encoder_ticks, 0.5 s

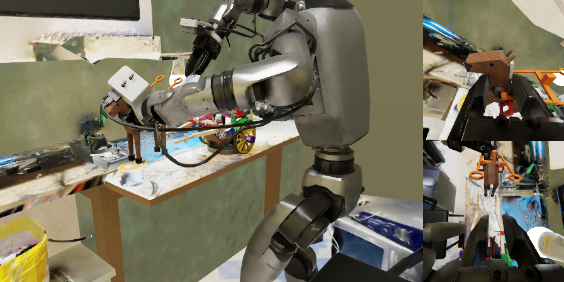R joints -121 -18 76 9 99 49 3, 228 163 219, 9 61 -79, 99 -1 10, 19. L joints 38 55 39 -5 -92 15 -25, 228 348 156, 97 -13 -19, -1 -83 56, 33. Camera -363 749 302, 64 -71 -29, -74 -67 0
668,1839,2915,2147,3176,2604,2077,19,2475,2677,2491,1987,996,2220,1761,33

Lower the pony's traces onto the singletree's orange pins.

700,1837,2896,2152,3152,2603,2108,20,2484,2672,2511,1988,1000,2230,1764,0
